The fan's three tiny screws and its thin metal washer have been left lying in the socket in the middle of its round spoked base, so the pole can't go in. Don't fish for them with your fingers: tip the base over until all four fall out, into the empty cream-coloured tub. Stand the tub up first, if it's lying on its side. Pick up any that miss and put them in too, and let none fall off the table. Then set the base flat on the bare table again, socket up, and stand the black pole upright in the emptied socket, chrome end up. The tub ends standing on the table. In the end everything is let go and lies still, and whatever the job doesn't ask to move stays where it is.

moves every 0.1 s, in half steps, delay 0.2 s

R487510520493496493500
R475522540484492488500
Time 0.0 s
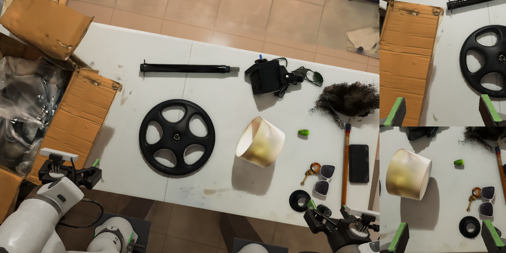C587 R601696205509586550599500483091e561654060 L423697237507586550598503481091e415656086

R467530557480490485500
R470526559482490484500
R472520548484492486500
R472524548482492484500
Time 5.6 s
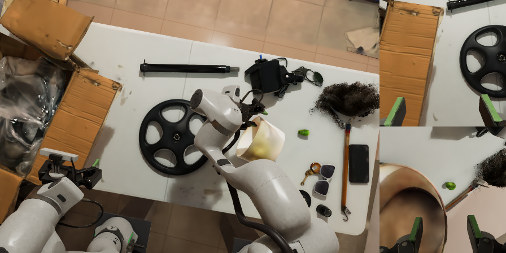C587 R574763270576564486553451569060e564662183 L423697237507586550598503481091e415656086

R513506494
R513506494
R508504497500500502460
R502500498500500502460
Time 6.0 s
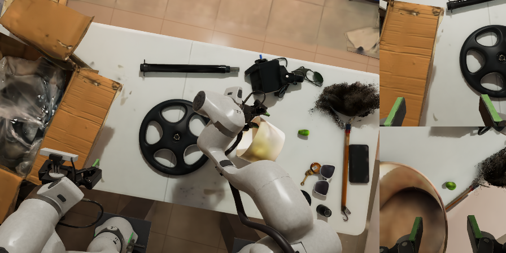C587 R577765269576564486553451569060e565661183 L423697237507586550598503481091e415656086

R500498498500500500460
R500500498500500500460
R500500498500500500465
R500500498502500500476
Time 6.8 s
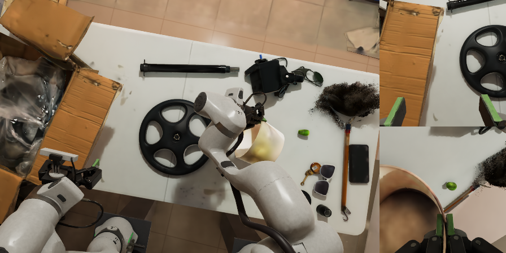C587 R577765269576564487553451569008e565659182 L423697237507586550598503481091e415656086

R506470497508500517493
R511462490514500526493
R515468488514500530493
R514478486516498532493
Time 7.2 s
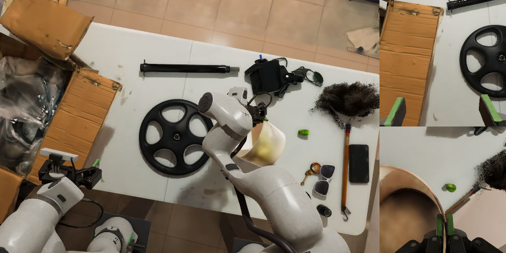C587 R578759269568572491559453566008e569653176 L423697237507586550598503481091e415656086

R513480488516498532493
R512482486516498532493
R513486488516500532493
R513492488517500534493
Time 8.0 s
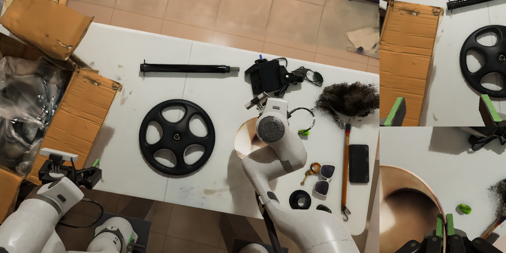C587 R584753265528595513577470557008e578636153 L423697237507586550598503481091e415656086

R513510490517500534493
R511516490518498532493
R511518490518498532493
R511522490519500534493
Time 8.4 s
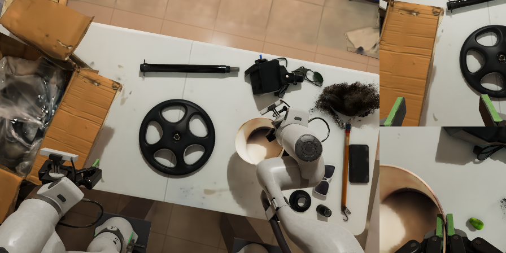C587 R588756264505597525583482554008e580634147 L423697237507586550598503481091e415656086

R511522492517500534493
R509528495519498534493
R510534497519498534493
R510534499518500530493
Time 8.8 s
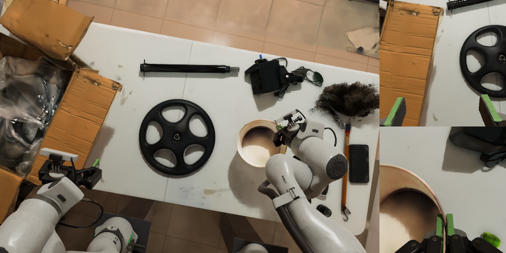C587 R590761261482592536585496552008e584635147 L423697237507586550598503481091e415656086

R506528503515500522493
R501518504510500517493
R498512502508500513493
R502512502505500509493
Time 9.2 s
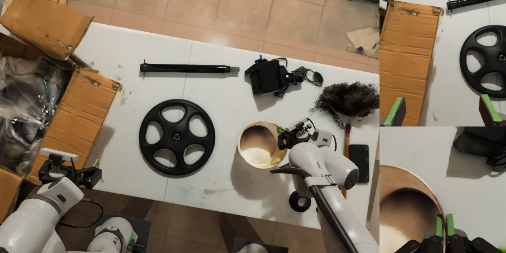C587 R592768260466583545585506552008e593638150 L423697237507586550598503481091e415656086

R503512504505500507493
R499514504503500506493
R501512504503500506493
R501512504503500504493
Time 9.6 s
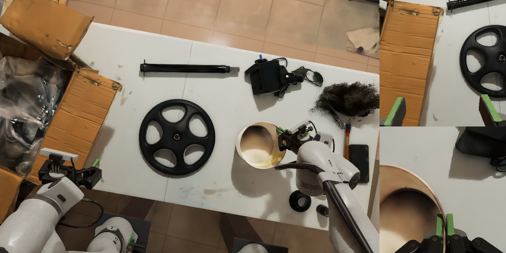C587 R593771260462580547585509553008e597639151 L423697237507586550598503481091e415656086

R501506504
R501500504
R499498504502500502540
R498500502502502502540
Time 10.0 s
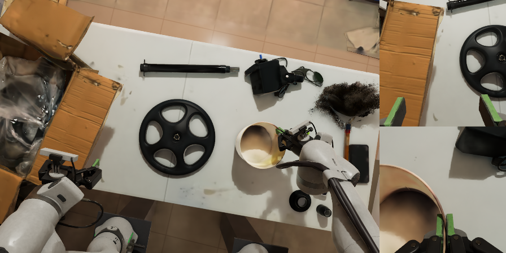C587 R593772260461579548584509553009e599640151 L423697237507586550598503481091e415656086

R500500502500502502540
R500502502500500500529
R500502502500500500520
R500502502500500500510
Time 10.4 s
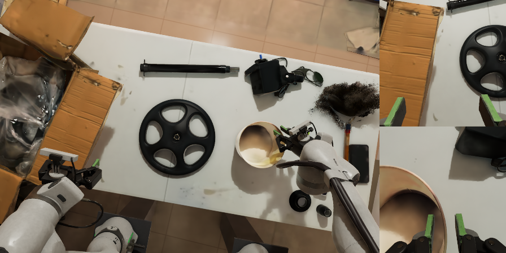C587 R593772260461579548585509553040e600641151 L423697237507586550598503481091e415656086

hold
hold
hold
hold
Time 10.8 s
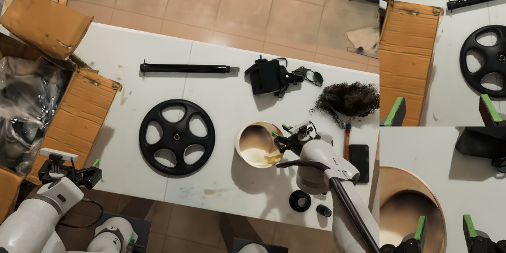C587 R593772260461578548585509553050e599640151 L423697237507586550598503481091e414656086

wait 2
R501478496 L526514497496504503500
R503456494 L552530493492508503500
R503460492 L546526496494506501500
R502460486498504500500 L540522497496506501500
R506454481498510500500 L548528494494508503500
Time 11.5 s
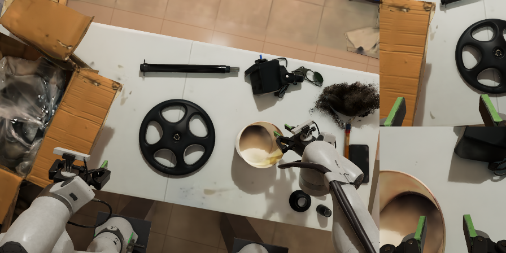C587 R594765260462578549585509553050e594637148 L430701236508588546597503477091e413655087

R505430479498510498500 L567540491490510503500
R498450482498506498500 L544524498494506503500
R501460480498510498500 L540522499494506503500
R508456473498514500500 L550528493494508503500
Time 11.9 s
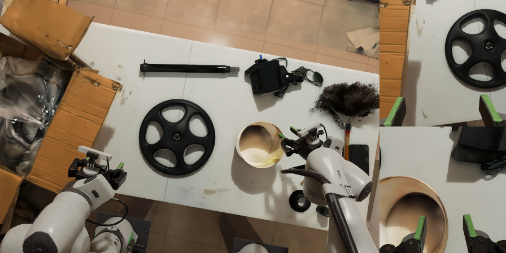C587 R594754257466579550588508547050e581632140 L440707234508591541596504471091e411652090

R506436467498514498500 L567540491492510503500
R497454474498510498500 L544526496494506501500
R500464474498512498500 L540526497494506503500
R506458469496514499500 L550530495492508503500
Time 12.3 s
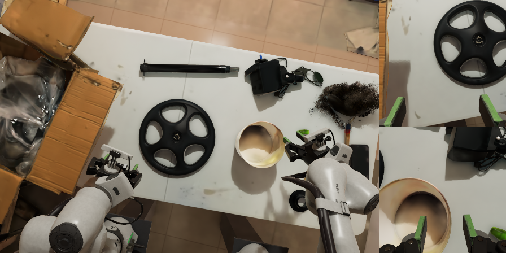C587 R596743252472581552592508538050e565630131 L451714233508593536593505465091e410647096

R505440461498514498500 L568540493492510503500
R496460470498510498500 L544524498494506501500
R502470467498510498500 L540524497494506503500
R507462463496514499500 L548532494492510503500
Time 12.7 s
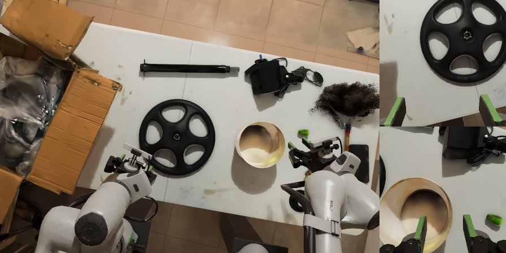C587 R597734246478582554595506529050e551631122 L461721231508595531591505459091e411642103

R505444451496516499500 L566542493492510503500
R497464464496510499500 L542526500496506501500
R501472466498510498500 L540526497494506503475
R507466461498514498500 L547534492492508503475
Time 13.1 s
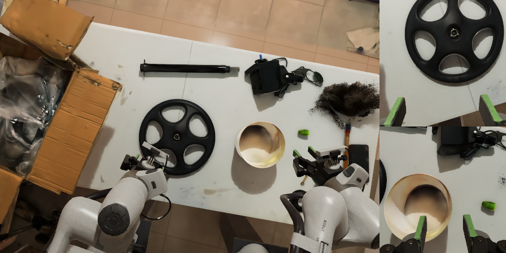C587 R597725239484583554598505521050e540635114 L470727230508596526588506453091e413637110

R503450447497516496500 L564546493490510503478
R495468460496510499500 L542528500494506501488
R503474461496510499500 L538526497494506503500
R510468456496514499500 L547534492494508503500
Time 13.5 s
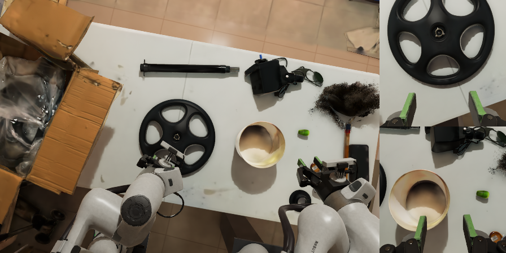C587 R598717232490584554599504512050e530641106 L480735229507598520585505448066e417633120

R504454443497516496500 L561548492490510503500
R496472458498512498500 L540532501494506501500
R501476460496512501500 L536530499494506503500
R508470455496514499500 L543538492494508503500
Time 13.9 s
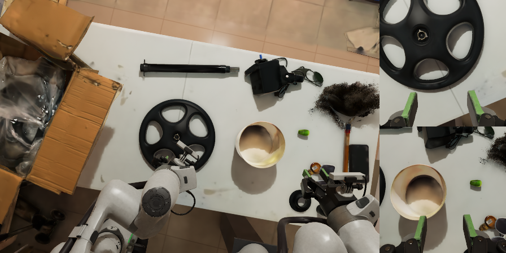C587 R599709223497584554600502502050e521649099 L489743228506599515582504442066e422630130

R504456441496514497500 L558552494491510505500
R498474458498510498500 L539534503494506503500
R505480459498512498500 L532532500496506503500
R508474453496514499500 L536542495494508503500
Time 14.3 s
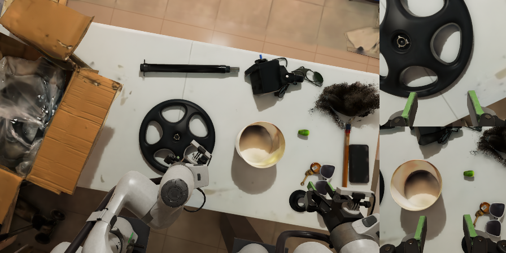C587 R600701213503585552600501492050e514658094 L499751226504600509578503437066e429629144

R502462437496516497500 L550558493492510503500
R498474458498512498500 L537538503494506503500
R502494484 L528536500496506503500
R506508497 L530546496495508505500
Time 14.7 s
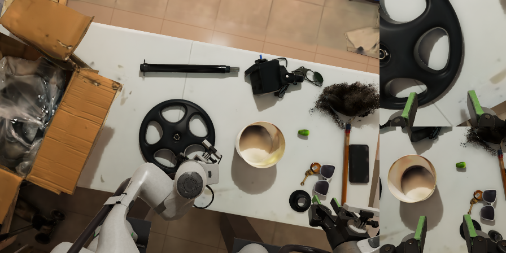C587 R600695205509586551599499484050e510664091 L506760225503600504574501433066e434630154

R506506499 L540564495492508503500
R502504500 L531544502494506503500
L514532502
L508528499
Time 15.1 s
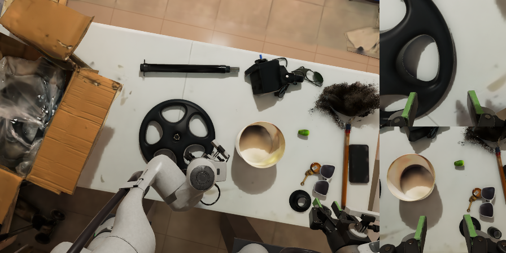C587 R601695205509586551599500483050e509665091 L512771224500600500570500429066e440633166

L510538499
Re493502511 L508532503
Re493504511 L506520503
L506514501
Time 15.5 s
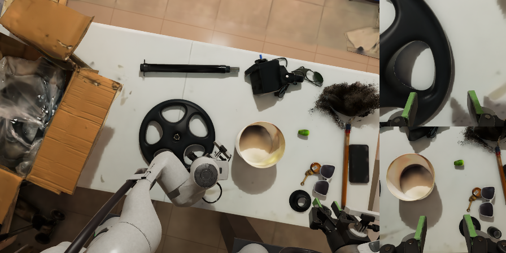C587 R601696205509586550599499483050e509665091 L513777224500600499570500429066e443635171

L506514499
L506516501
L504516501
L504516501
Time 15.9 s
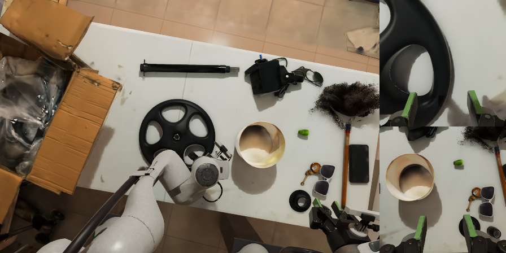C587 R601696205509586550599499483050e508666092 L514780224500600500570500429066e444636174

L504510501
L504504501
hold
hold
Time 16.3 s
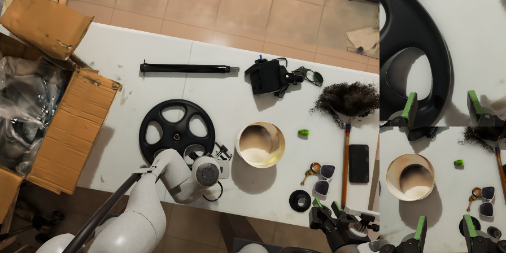C587 R601696205509586550599499483050e508666092 L515782224500600500570500429066e446638176

hold
L500524502
L500542502
L502548502
L503524504
L503514504
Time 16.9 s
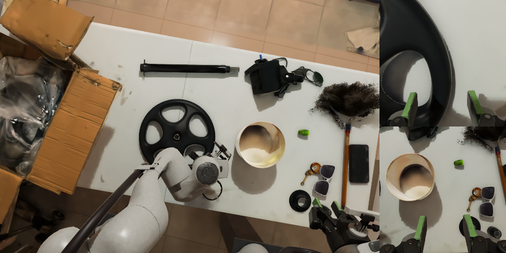C587 R601696205509586550599499483050e508666092 L514789224500600499570500429066e448640179

L502518502
L502524500
L502518502
L500512502
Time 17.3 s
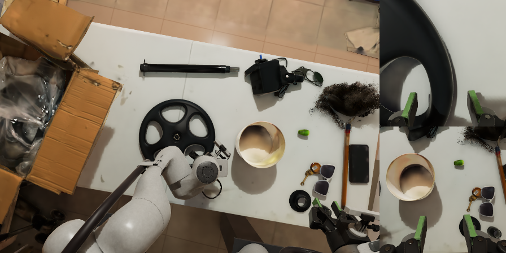C587 R601696205509586550599499483050e508666092 L515793224500600500570500429066e450642182

L502512502
L502516502
L502514502
L500508500500500500460
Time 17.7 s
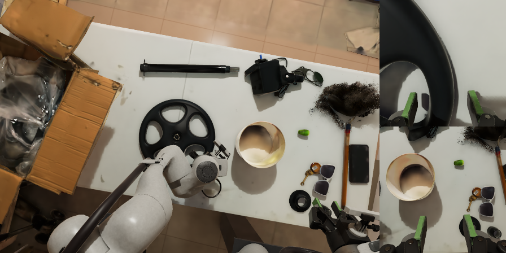C587 R601696205509586550599499483050e508666092 L515796224500600500570500429066e451643184

L502502500500500500460
L502500502500500500460
L500500500500500500460
L500502500500500500460
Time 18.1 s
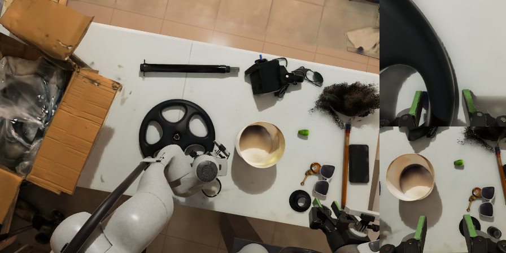C587 R601696205509586550599499483050e508666092 L515796224500600500570500429044e452644185

L500500500500500500466
L500500500500500500466
L500500500500500500466
L500484500495500495490
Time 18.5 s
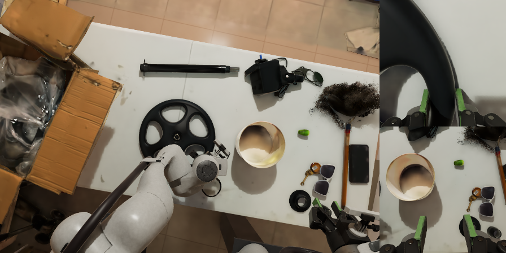C587 R601696205509586550599499483050e508666092 L515797224500600500570500429034e451644185

L500468500493500491490
L496434503486500484490
L493414505481500480490
L485394512474500475490
